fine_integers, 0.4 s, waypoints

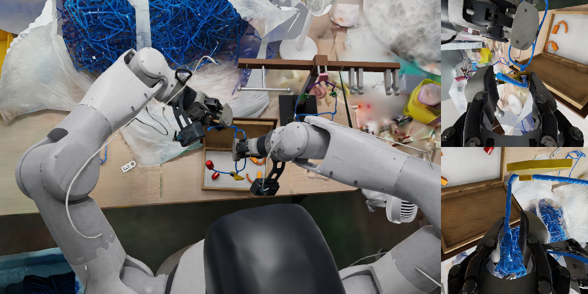R 366 12 220, 16 57 -81, -16 82 55, 17. L 418 51 280, -28 -77 -57, -14 62 -77, 42. Camera 45 54 1144, 34 0 -94, 2 -100 0
36600,1233,21970,-1525,28067,8728,1730,41781,5053,27978,-22,-25311,12456,4228

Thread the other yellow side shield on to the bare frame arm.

36606,1234,21993,-1541,28065,8743,0,42219,3463,26778,-7,-25042,13247,3940
